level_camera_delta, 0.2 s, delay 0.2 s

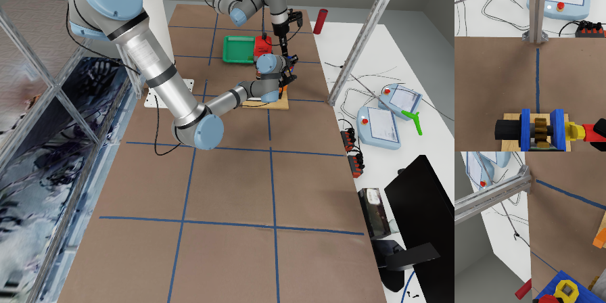R 329 721 1024, 55 50 67, -70 71 4, 19. L 306 695 1095, 34 94 -2, -6 0 -100, 35. Camera 1005, 1 82 57, 100 -1 0

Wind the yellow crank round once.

R479500501500500500481 L500500500500500500466
